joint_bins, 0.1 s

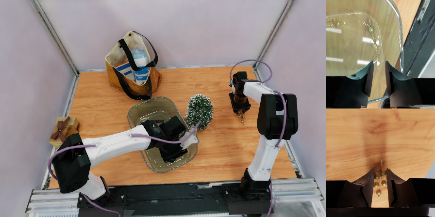R joints -3 116 80 -39 14 -8, 394 -376 21, 23 -27 -94, 2 -96 28, 26. L joints -61 90 65 -43 13 11, 135 4 92, -2 -43 -90, -96 -24 13, 25. Camera -129 38 872, 55 0 -83, -4 -100 -2

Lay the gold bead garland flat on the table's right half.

128 128 128 128 128 128 0 128 131 125 133 128 128 69
